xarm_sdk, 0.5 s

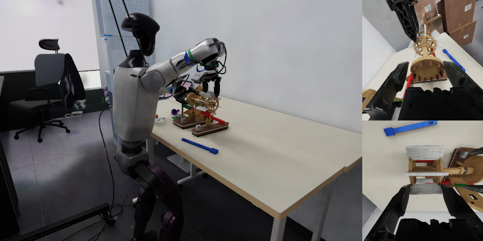R 276 -134 200, 13 0 -99, -2 100 0, 58. L 256 -30 163, 12 -98 -18, -91 -4 -41, 70. Camera -405 -848 424, 55 76 -33, 81 -59 0
right.set_servo_cartesian([276.2, -134.0, 200.2, 179.8, 7.7, -179.1])
right.set_gripper_position(599)
left.set_servo_cartesian([256.1, -29.6, 162.6, -113.2, -63.2, -151.8])
left.set_gripper_position(723)

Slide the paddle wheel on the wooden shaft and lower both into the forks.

right.set_servo_cartesian([276.0, -133.8, 200.2, 179.8, 7.7, -179.0])
right.set_gripper_position(481)
left.set_servo_cartesian([254.5, 7.4, 161.3, -113.0, -63.4, -152.1])
left.set_gripper_position(309)
